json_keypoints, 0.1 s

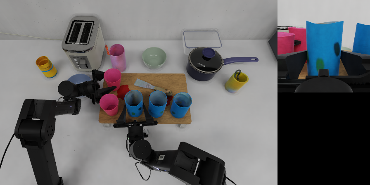R 327 15 149, 99 6 12, 6 -100 5, 66. L 446 114 147, 24 -96 10, -97 -24 1, 63. Camera 43 -12 789, 47 1 -88, 1 -100 -1
{"right": {"points": [208.6, 8.0, 134.2, 325.0, 58.5, 146.7, 330.0, -27.6, 150.8]}, "left": {"points": [416.4, 229.3, 135.4, 405.0, 103.4, 147.9, 486.0, 123.7, 146.9]}}

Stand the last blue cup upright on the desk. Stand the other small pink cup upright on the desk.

{"right": {"points": [208.8, 8.0, 130.9, 324.2, 67.2, 144.4, 330.8, -34.4, 148.5]}, "left": {"points": [416.3, 229.1, 131.1, 398.8, 101.2, 143.6, 494.0, 125.9, 143.2]}}
